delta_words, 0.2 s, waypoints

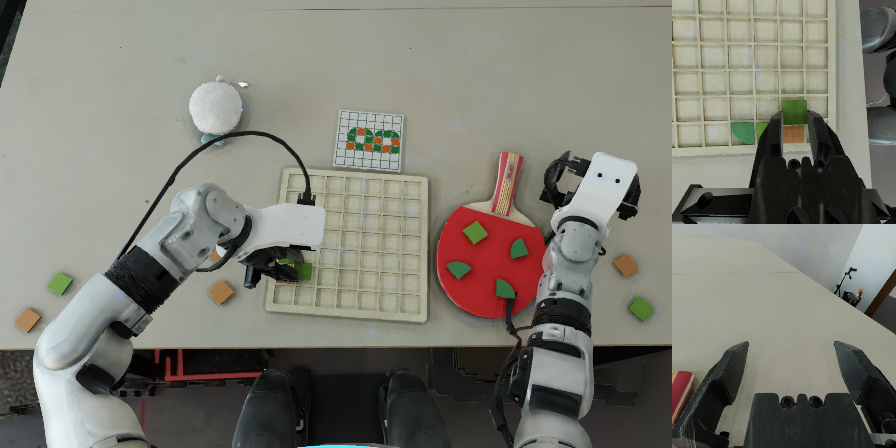R 376 622 340, 47 17 86, 88 -14 -46, 84. L -53 642 196, 54 83 -12, -5 -11 -99, 24. Camera 678, 0 93 38, 100 0 0

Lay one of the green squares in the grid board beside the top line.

R right 0 L right 1 down 10 near 2 tipaway 0 close 12
